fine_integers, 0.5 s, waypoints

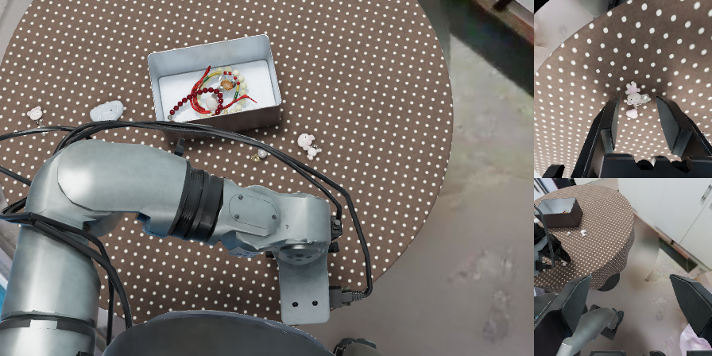R 156 -277 192, 75 35 -56, 36 -93 -10, 82. L 203 -12 12, -1 -1 -100, -20 98 -1, 37. Camera 103 7 718, 25 4 -97, 16 -99 0
15572,-27673,19225,-25322,-4126,-13148,8180,20262,-1211,1241,3216,-31181,143,3748

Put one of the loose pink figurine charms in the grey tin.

15573,-27675,19233,-25325,-4130,-13153,8180,20268,-1086,1221,3332,-31216,-22,0
